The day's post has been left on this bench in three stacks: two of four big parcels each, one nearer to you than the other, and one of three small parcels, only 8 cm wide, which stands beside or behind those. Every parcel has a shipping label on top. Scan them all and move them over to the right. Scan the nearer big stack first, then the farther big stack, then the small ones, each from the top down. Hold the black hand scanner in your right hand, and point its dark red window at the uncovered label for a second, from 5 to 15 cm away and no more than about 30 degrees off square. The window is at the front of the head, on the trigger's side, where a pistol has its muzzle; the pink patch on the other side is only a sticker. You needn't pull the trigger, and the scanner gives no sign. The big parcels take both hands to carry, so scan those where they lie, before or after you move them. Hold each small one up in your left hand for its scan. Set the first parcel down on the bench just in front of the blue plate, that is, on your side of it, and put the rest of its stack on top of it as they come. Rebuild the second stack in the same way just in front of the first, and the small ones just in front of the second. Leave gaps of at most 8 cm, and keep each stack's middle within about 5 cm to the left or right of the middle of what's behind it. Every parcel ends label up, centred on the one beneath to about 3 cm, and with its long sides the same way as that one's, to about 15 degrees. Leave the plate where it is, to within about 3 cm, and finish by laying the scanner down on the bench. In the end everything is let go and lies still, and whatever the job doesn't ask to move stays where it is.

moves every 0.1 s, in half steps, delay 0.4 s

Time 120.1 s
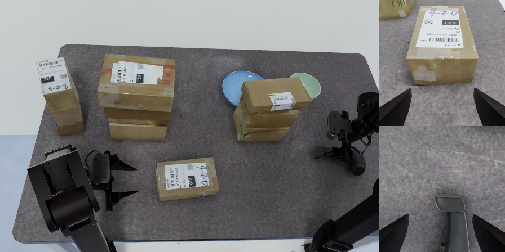C556 R634700369487598515524488596068 L483709333589542518514513402064

R426496493520506526500
R426496493520506528500
R428496496518506526500
R428496496518504528500
R426496493517502530500
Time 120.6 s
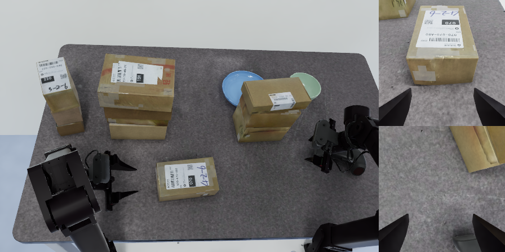C556 R616700364472591529532480593068 L483709333589542518514513402064

R432496494515500529500
R430494494515498529500
R426496491513496531500
R440492495512498527500
R442492495511496529500
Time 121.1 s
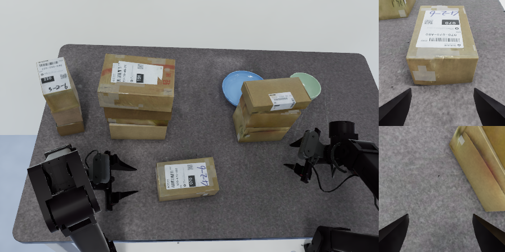C556 R599702359455580538537478590068 L483709333589542518514513402064

R434494492511494533500
R429494490509490533500
R432490492509490533500
R440490493507492531500
R444490493507492529500
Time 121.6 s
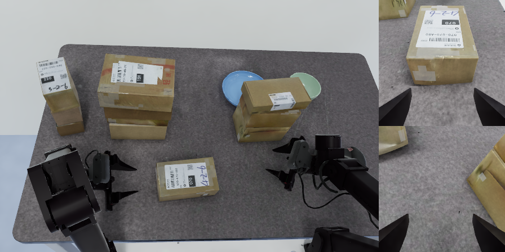C556 R585704355437567540538481591068 L483709333589542518514513402064

R448490493506490527500
R454488496506490525500
R470486499506494519500
R476486500507496517500
R474490498505496514500
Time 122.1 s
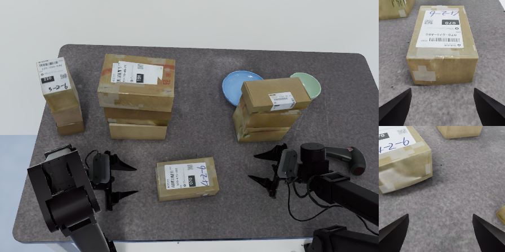C556 R570706350421551535534488593068 L483709333589542518514513402064

R476490498503494514500
R482488500505496510500
R484490501505496510500
R484492499503496510500
R484490499503496510500
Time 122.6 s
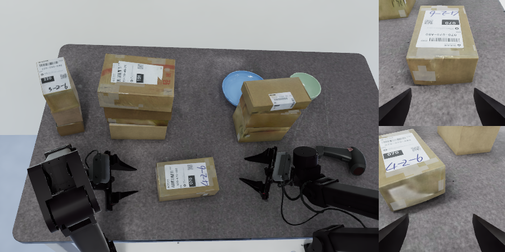C556 R563707348414541531530491595068 L483709333589542518514513402064

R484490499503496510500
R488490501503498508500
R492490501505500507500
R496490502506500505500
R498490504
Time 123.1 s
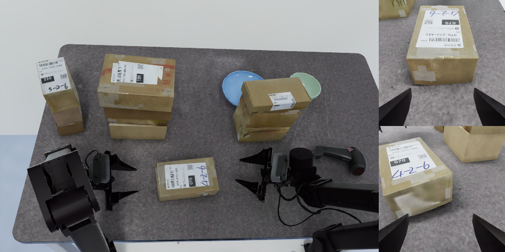C556 R560707347411536527527494596068 L483709333589542518514513402064

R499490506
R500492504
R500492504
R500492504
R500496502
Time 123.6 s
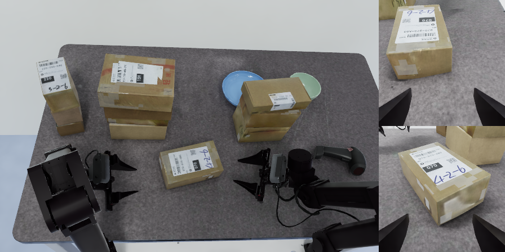C556 R559707347410534526526494596068 L483709333589542518514513402064

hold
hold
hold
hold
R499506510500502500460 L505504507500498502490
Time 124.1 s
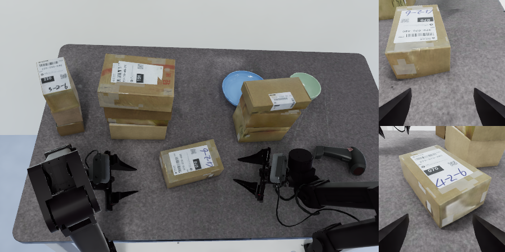C556 R558706347409533527526493596068 L483709333589542518514513402064

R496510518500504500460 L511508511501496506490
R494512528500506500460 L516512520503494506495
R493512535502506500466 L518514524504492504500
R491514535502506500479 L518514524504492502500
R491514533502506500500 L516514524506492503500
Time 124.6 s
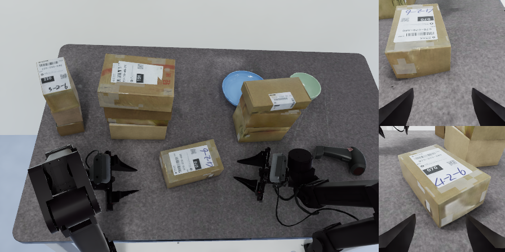C556 R558707348410533527527493596044 L483709333588543518514513402057

R491512531502506500500 L516512524506492501500
R490512527502506500500 L516510526506492499500
R490512525502506500500 L518508526506492497500
R490514525502506500500 L518508524506492497500
R490512523 L516506524508494497500
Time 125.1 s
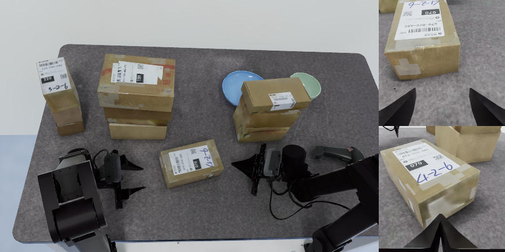C556 R557711355411533531530494595000 L488713337585546523518516403055

R488512521500504500500 L516506524508494497500
R486512519500506500500 L518506522506494497500
R486512517 L518504522507494495500
R487512515 L518504522507496495500
R487512513502504500500 L518504520509496495500
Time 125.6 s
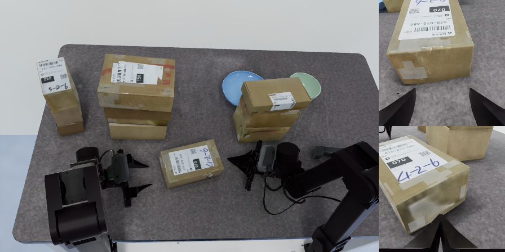C556 R554714360411532534533493594000 L492717341585545529523519405055

R483510509 L520502518507496495500
R479508506 L522500520507498495500
R476506502 L524498520506498499500
R474504496 L525496516
R475502490 L519496514504500500500
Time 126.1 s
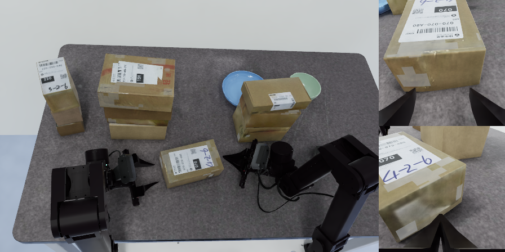C556 R551717363412532536536493593000 L497719344585541533526521406055

R479502488 L513496511506500499500
R483500486 L509494509
R485498487 L509492507506502499500
R487486485 L508480505506502499500
R487472485498494502500 L506466505506504499500
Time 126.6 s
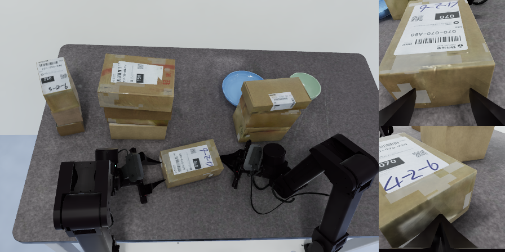C556 R547717363413532538538493592000 L502719346586539534527522406055

R487456485500492502500 L506448505506504497500
R485446485500492502500 L508438503507506495500
R485464487500492502500 L508456503507504495500
R485484487500490502500 L508476501507504495500
R485494485500490502500 L508484501507506495500
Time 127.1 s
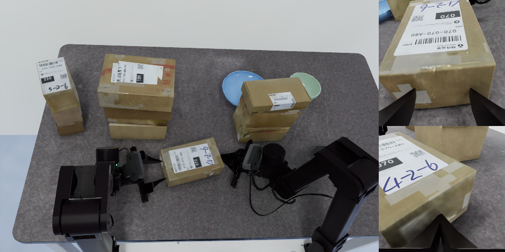C556 R547716363415533541541493591000 L502718347585540535528522407055

R485490487502490504500 L508484503508506497500
R485488489504490504500 L508484505509506495500
R485488489504490504500 L508482505509504495500
R485488489504490504500 L508484505509504495500
R487490487502490504500 L506486501506504497500
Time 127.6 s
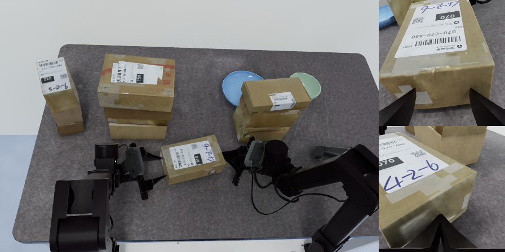C556 R547710362416535541541493591000 L502712347585540535528521406055

R487494487500492504500 L506490499502504496500
R487496485500492504500 L506494499
R489496485500492504500 L506494499
R489496485500492502500 L504494498
R489498485498492502500 L504496498
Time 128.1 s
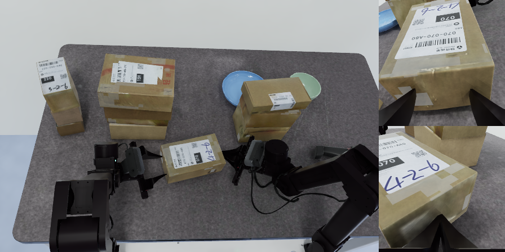C556 R546710363415533542541492591000 L502711347585538536528524407055

R489498485498492502500 L504496498
R489498485498492502500 L504496498
R489498485498492502500 L504494498
R489498485498492502500 L504494498
R489498485498492502500 L504496498
R489498485498492502500 L504496498
R489498485498492502500 L504496498
R496486478496492502500 L516480495
R501476470494492499500 L527466492500502498500
R511460463494490499500 L539450487
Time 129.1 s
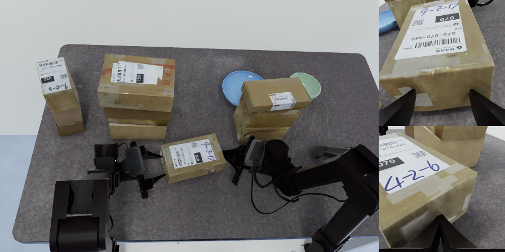C556 R546709363415533542541492591000 L502711347586538535528524407055

R516450453492488501500 L546440482498506498500
R518444453494486501500 L545434486498506498500
R518444453494484503500 L545434488498506498500
R518444453494482503500 L545436492500508496500
R516440457494482503500 L545436496500508498500
R516438461494482503500 L544436500502506498500
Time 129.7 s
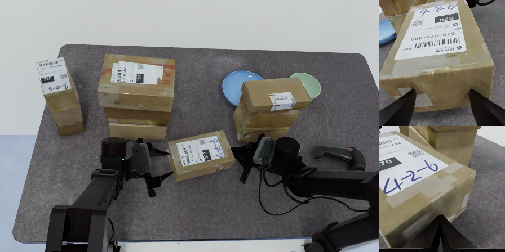C556 R552700361418534546546491588000 L508701346586538535527525407055

R518436461493482505500 L546436502502506498500
R521434464493482505500 L549434508502508498500
R523432468495480506500 L551432513504508498500
R525430472495480506500 L555434517504510498500
R526430476495482506500 L558434521502510500500
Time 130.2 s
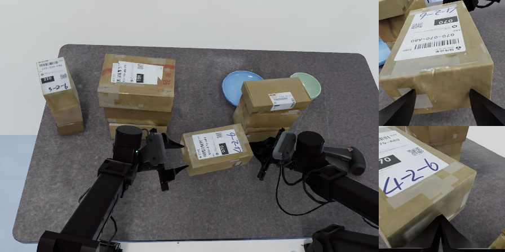C556 R562686359421536549549491586000 L518686345588537531523524406055

R531428487495482506500 L563434532502510498500
R535428493495482508500 L569436538502510498500
R534434503495482508500 L570442546502510498500
R533438511497480508500 L570448550504510498500
R527448514497480508500 L564460550504508498500
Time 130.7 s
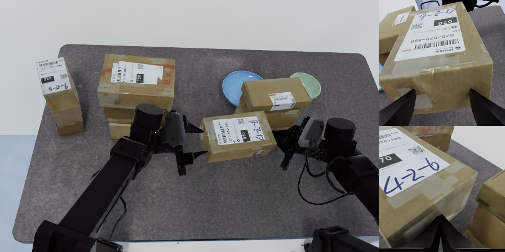C556 R573672361424538552552489585000 L528672348590536526518524405055

R521456514495480510500 L560470548502506500500
R508468505495482510500 L549480537
R507472511495482512500 L547486538502504500500
R512472521495482512500 L552486547
R505476514497482512500 L547490540
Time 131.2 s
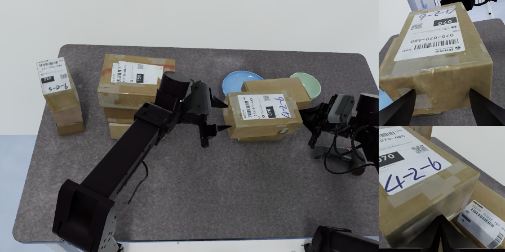C556 R590657371426541554554487583000 L544658362592534519511525404055

R505480516495482512500 L547496540
R508480527495484512500 L550496549502502498500
R502486518495484514500 L545502540
R502492520495484514500 L545506540
R505490533495484512500 L550506549502500498500
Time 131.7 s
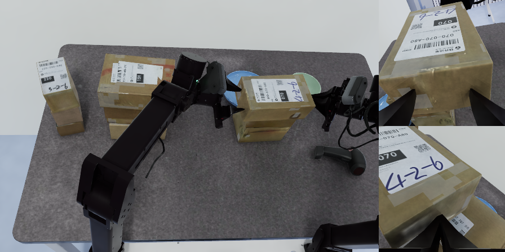C556 R598653381426543553552485584000 L552654373592534518509525404055

R500494524493486511500 L545510540
R502504524493486511500 L543518538502498500500
R505508535495486512500 L544520544
R502510526493488513500 L539522538504498500500
R495520514493490511500 L532532525
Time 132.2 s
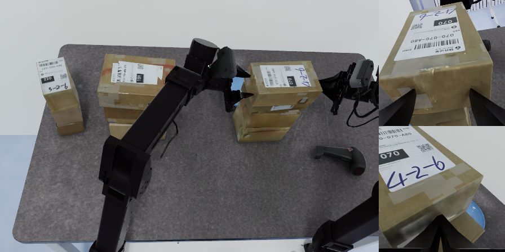C556 R606652394425544550548484586000 L559654385593532518510525404055

R495524510493490511500 L528536523504498500500
R492528503493492511500 L523540514
R489530493493494511500 L518540506
R487524487493494511500 L516532501502498502500
R485518487495494510500 L514526499
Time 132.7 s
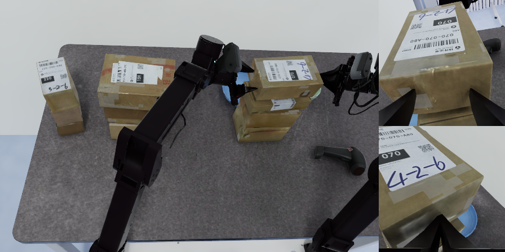C556 R610656404424544548545483588000 L564658394593532519511525404055

R491510489495494510500 L508520501502496502500
R499508490493496509500 L502518504498494504500
R511504493491496507500 L492514503495494506500
R521502494491498505500 L484512505495494506500
R537496495492500503500 L466504503497494506500
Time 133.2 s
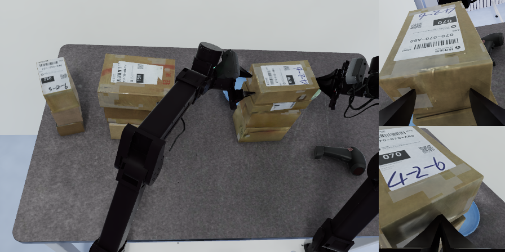C556 R611662405422543546544485588000 L565665396593532519511525404055

R546492498490502501500 L455496504497494506500
R552504499486508497500 L457496510499490506500
R558498497485508493500 L448488517499488508500
R562480500485508493500 L444476517497488508500
R551496493482508494500 L456486516497488508500
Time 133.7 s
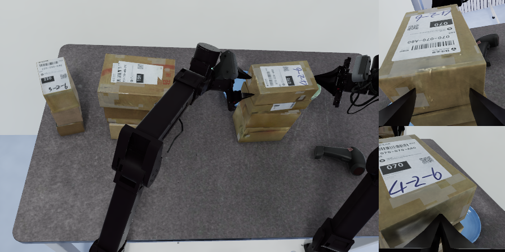C556 R612658405417536542539484591000 L563663393594531516509524403055

R531522489480506494500 L474504518499488508500
R521534492483506492500 L486524519497488510500
R521534494485506493500 L486526521497488508500
R521530494485506493500 L486524521497488508500
R521528494485506493500 L486522521497488508500
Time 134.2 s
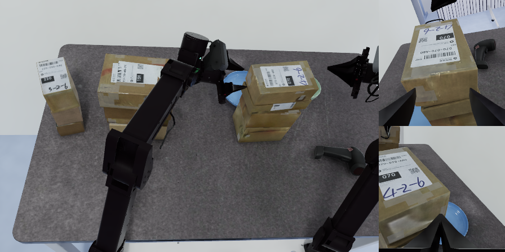C556 R620649407417535543540483590000 L555654392594530517509525404055

R520526496487506493500 L488518519497490508500
R514520497492504495500 L493512513498494504500
R506510499 L495508508
R502504498 L498502504
hold
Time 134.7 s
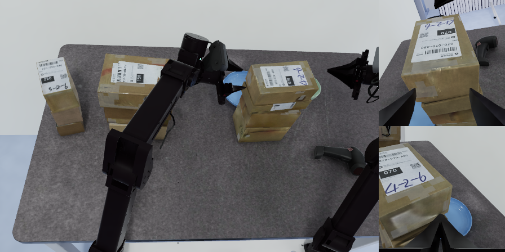C556 R621651406418538543541487590000 L554656393593532519511524404055

hold
hold
hold
hold
hold
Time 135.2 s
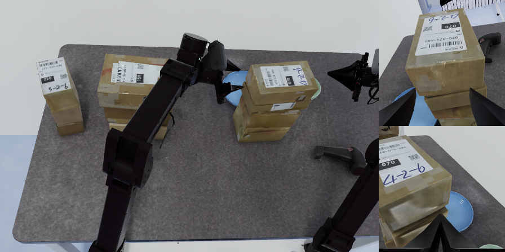C556 R622653406419540542542489590000 L554657394592534520512524404055

R503476492502506496540 L476494500500496502460
R506452482503510494540 L452488498498494504460
R486440479505508492540 L430478496496492504461
R466448479503504494533 L426476493496492502480
R451454482501500494519 L429478490494494501500
R469474491500500496507 L459488490
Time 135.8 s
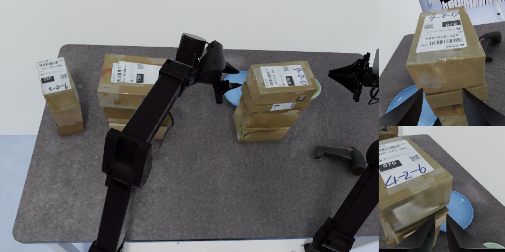C556 R622651405420541544543488589021 L551658394591535521514523404030

R461482492500498496500 L457488488496498502500
R445484491500494496500 L445482489496496502500
R427476489500490496500 L429476490496494502500
R450484494500494496500 L453482492
R452492496500494496500 L457484488498496500500
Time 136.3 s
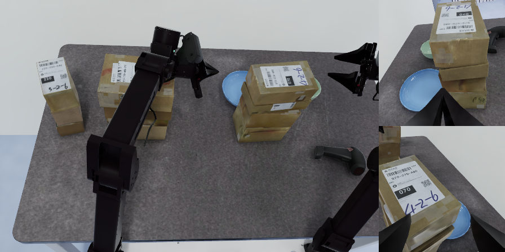C556 R615640400424544547545484588063 L535654395589538527521521404000

R440492495500492496500 L447482487496494500500
R422490493500488496500 L429476490496492500500
R448492495500492498500 L453484490
R452496498502492498500 L457486488498496498500
R440496499502490498500 L447484489496494498500
